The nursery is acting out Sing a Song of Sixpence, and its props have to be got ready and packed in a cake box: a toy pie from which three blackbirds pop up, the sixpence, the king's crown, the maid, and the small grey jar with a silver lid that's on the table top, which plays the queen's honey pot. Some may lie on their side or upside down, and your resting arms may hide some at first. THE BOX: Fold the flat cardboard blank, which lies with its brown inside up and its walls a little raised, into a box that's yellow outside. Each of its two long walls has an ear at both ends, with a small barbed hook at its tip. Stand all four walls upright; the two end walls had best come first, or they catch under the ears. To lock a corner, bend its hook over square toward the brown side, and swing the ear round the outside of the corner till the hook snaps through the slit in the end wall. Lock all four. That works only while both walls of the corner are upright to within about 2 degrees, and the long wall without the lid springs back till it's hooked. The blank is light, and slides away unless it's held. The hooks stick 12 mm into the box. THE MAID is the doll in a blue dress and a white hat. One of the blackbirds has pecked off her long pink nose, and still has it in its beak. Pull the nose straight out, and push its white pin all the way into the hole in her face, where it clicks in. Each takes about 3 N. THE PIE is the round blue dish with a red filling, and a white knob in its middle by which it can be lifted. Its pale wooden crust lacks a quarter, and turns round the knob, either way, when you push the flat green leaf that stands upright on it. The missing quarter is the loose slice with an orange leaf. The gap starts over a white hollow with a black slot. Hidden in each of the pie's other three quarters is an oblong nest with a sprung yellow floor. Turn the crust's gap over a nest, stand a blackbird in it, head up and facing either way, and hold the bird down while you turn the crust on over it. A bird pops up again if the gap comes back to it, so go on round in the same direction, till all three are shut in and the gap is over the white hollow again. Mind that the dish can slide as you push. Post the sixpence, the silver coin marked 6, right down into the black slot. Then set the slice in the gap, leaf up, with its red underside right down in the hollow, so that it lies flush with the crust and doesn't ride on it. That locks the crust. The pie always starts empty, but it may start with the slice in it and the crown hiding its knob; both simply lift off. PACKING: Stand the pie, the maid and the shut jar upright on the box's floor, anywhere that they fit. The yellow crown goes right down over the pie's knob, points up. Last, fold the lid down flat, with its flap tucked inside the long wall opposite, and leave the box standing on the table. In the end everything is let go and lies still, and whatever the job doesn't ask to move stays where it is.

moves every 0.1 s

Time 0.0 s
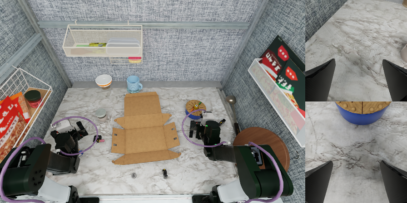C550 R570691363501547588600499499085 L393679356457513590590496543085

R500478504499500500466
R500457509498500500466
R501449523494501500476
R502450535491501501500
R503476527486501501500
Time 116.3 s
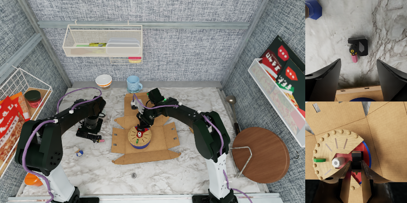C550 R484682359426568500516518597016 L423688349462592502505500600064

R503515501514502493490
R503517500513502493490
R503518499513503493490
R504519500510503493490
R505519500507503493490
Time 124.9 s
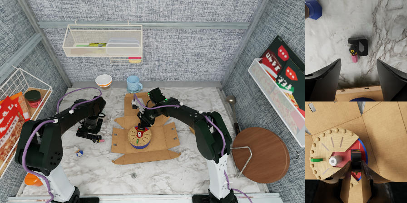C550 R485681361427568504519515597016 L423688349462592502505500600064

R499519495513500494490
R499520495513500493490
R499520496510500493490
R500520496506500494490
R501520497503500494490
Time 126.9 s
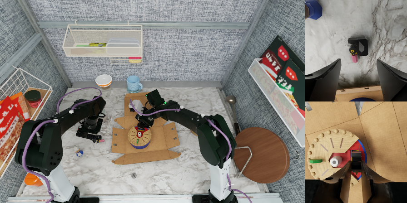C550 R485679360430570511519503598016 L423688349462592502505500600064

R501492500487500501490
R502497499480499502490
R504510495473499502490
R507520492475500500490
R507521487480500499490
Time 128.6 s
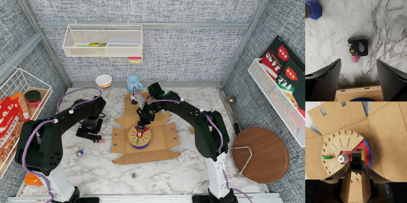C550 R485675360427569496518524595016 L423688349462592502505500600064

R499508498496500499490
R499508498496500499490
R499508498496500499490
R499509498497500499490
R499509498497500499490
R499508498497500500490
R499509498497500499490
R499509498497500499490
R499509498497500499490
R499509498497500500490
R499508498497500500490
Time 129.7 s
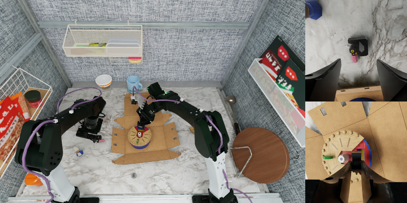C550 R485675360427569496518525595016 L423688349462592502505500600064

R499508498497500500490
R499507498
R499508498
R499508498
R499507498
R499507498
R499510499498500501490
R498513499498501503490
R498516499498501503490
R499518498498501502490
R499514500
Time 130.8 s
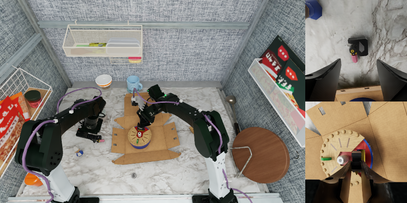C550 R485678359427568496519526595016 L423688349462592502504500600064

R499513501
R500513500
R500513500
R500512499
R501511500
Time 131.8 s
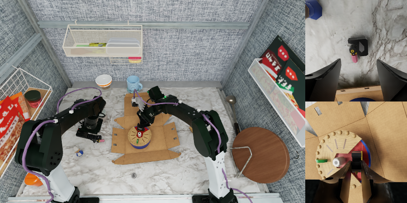C550 R484681360426567496519526595016 L423688349462592502504500600064

R502507505502500500490
R501507503507500499490
R500508501511500499490
R501510499513500498490
R502506500516500497490
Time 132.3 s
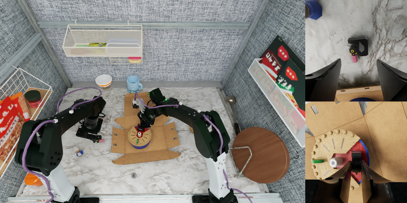C550 R485683360425566500518521596016 L423688349462592502504500600064

R501508500515501495490
R501509499515501494490
R501510499514501494490
R501511498514501495490
R501510499511501495490
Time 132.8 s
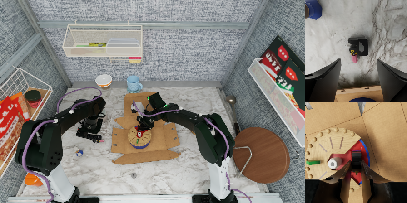C550 R485685359427568509519507598016 L423688349462592502504500600064

R501507499508501496490
R501502500505501497490
R501500500504501498490
R502499500504501498490
R502499500504501499490
R502499500504501499490
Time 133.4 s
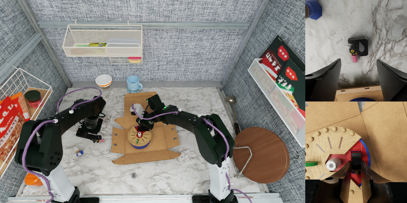C550 R484686359428569511519505598016 L423688349462592502504500600064

R502499500504501499490
R502499500504501498490
R502499500503501498490
R502499500504501498490
R502499500504501498490
R502499500503501498490
R502499500503501498490
R502499500504501498490
R502499500504501498490
R502499500503501498490
R502499500503501498490
R502499500503501498490
R502499500504501498490
R502499500504501498490
R502499500503501499490
hold
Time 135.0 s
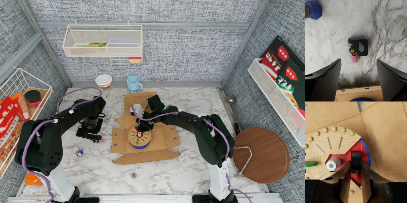C550 R484686359428569512519504598016 L423688349462592502504500600064

hold
R502499500
R502498500502500499517
R501497500502500499517
R501491500502500499516
R501484500
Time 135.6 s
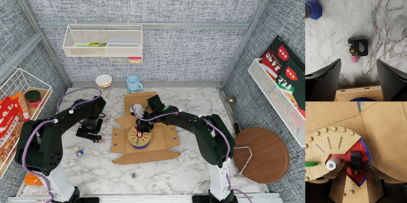C550 R485686359428569512520503598032 L423688349462592502504500600064

R501477499
R501471499502499499500
R499469496500497496500
R499471492497494493500
R501479485493492490500
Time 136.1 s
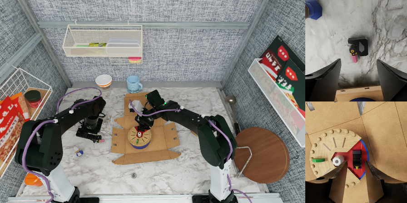C550 R484677359430571510518503598032 L423688349462592502504500600064

R503491479490491488500
R507506475488491486500
R508517478488493487500
R508519480489494488500
R507515483490494489500
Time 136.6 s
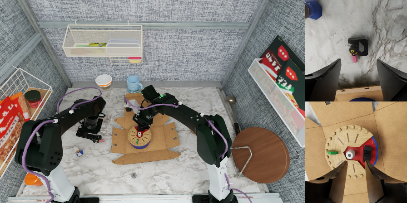C550 R485674354437578499511511599032 L423688349462592502504500600064

R505509485492494490500
R503507486492493490500
R504509484492493490500
R504510487493495492500
R505512489494496493500
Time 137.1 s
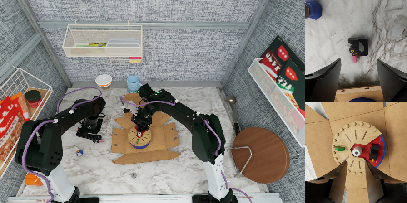C550 R485673350443582491507516599032 L423688349462592502504500600064

R505511492496498495500
R503509496497498496500
R501509497498498497500
R501509497498498497500
R501508498498498497500
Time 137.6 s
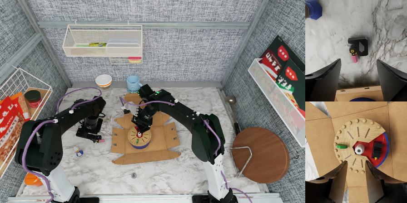C550 R486674349444582489506517598032 L423688349462592502504500600064

R501508498498498497500
R500508498498498497500
R500508498498498498500
R500509498498498498500
R500509498498499498500
R500509498498499497500
R500509498498499497500
R500509498498499498500
R500509498498498498500
R500509498498499498500
R500509498498499498500
R500509498498499498500
R500509498498499498500
R500509498498499498500
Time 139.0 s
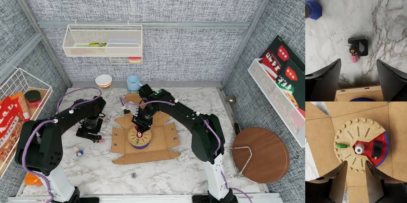C550 R486674349445583489506517598032 L423688349462592502504500600064

R500509498498499498500
R500507498498499498500
R500504498
hold
R500496500
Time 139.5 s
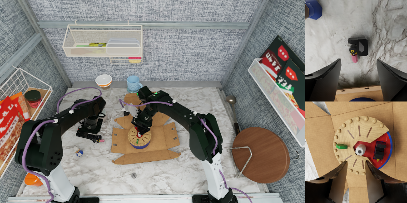C550 R486677349447584487506519598032 L423688349462592502504500600064

R500496501
R500496501
R500496501
R499496501
R500496501501499500540
R500495501501499500540
R500496501501499500532
R500497500501500500506
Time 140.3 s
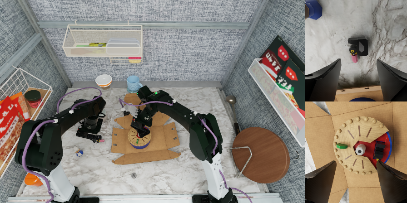C550 R486676349447583487505519598074 L423688349462592502504500600064

R500498500
R500498500
R500498500
R500498500
R499503500
R499508501
R498513501
R499517501
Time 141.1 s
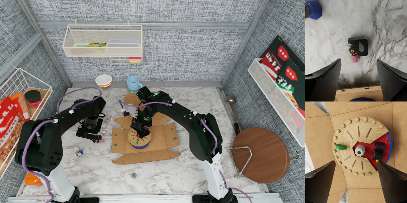C550 R486678349447584487505518598076 L423688349462592502504500600064

R498518501499501500500
R498518501499502501500
R498517501
R498516501
R498512501499502501500
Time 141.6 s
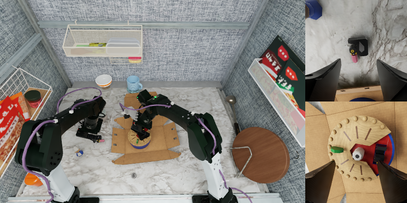C550 R486683349447584487505518598076 L423688349462592502504500600064

R498512501498503501500
R498514500498503501500
R499514500497503501500
R499512500498502500500
R499509500
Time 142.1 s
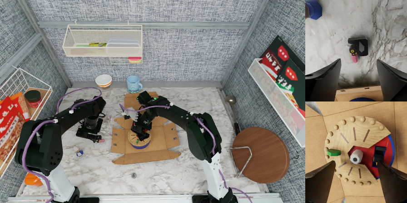C550 R485685349446584488507519598076 L423688349462592502504500600064

R499507500
R499506500
R499506500
R499506500
R499505500
R499505500
R499505500
R499504500
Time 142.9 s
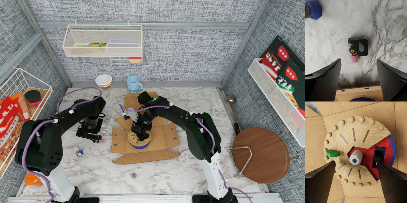C550 R485686349447584488507519598076 L423688349462592502504500600064

R499504500
R500503500
R500503499
R500502499
R500502499
R500502499
R500502499
R500502499
R500502499
R500502499
R500502499
R500502499
R500502499
R500502499
R500502499
R500504499
R500505499
R500505499
R500505499
R500505499
R500505499
R500505499
R500505499
R500505499
R500505499
R499505500499504501500
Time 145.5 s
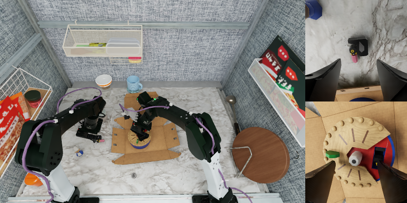C550 R485686349446583488509520598076 L423688349462592502504500600064

R498504500499508501500
R497504501499511500500
R496503501499513499500
R495503501499514499500
R495503501500514498500
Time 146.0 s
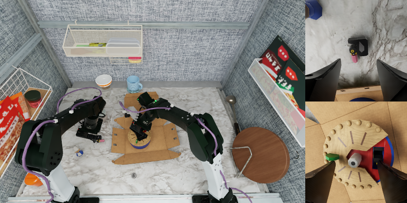C550 R484686350444583494521521596076 L423688349462592502504500600064

R495503502500515498500
R495503502500515497500
R495503501500513497500
R496502501500511498500
R497503501501508498500
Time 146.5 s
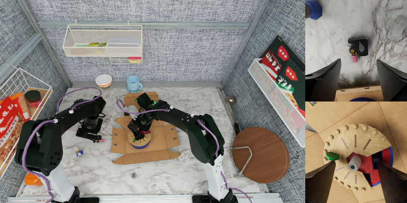C550 R483686350445584502535521591076 L423688349462592502504500600064

R497502500501506499500
R497500499508504496500
R497497499515504493500
R497494499521504491500
R497490499523505490500
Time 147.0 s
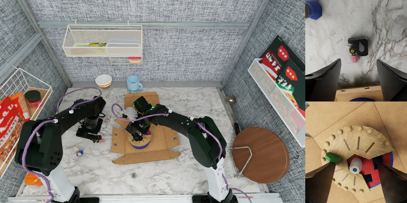C550 R482687350450586514540508591076 L423688349462592502504500600064

R498488502518512492500
R501490505512518494500
R504491509507525496500
R507492510504529497500
R507492510503532498500
